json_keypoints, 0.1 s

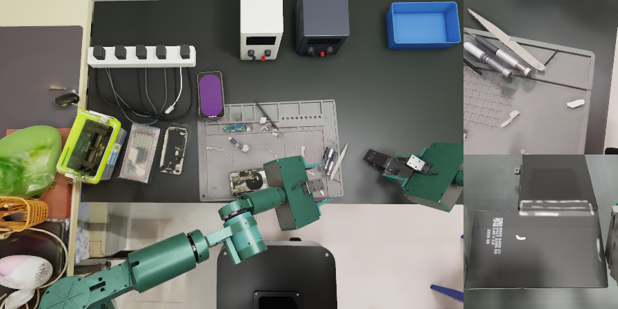R 487 -277 58, 22 34 -92, 83 -56 -1, 57. L 444 -62 109, 19 -73 -66, -97 -26 1, 80. Camera 421 140 814, 13 3 -99, 1 -100 -3
{"right": {"points": [460.8, -317.2, 168.3, 455.5, -255.4, 58.6, 519.0, -298.4, 58.1]}, "left": {"points": [421.3, 25.8, 187.7, 395.6, -74.4, 108.9, 492.2, -48.7, 108.1]}}

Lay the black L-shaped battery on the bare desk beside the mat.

{"right": {"points": [451.7, -329.1, 147.9, 460.2, -259.2, 45.7, 512.9, -295.5, 45.2]}, "left": {"points": [421.1, 25.6, 187.8, 395.4, -74.6, 109.0, 492.0, -48.8, 108.2]}}
